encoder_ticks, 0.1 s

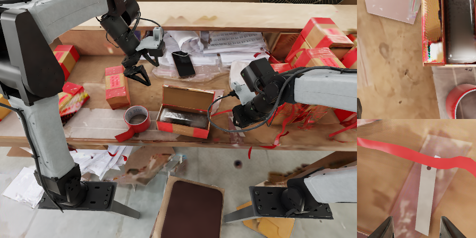R joints 25 79 44 -39 0 2, 246 -198 59, 24 11 -96, 39 -92 -1, 39. L joints -17 117 110 -80 30 82, 361 110 171, -10 -49 -87, -98 17 1, 97. Camera -82 1 553, 56 3 -83, 3 -100 -1
2330,2951,2549,1603,2051,2068,39,1851,3381,3302,1142,2384,2976,97

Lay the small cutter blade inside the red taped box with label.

2327,2976,2539,1631,2060,2090,38,1851,3381,3302,1142,2384,2976,98
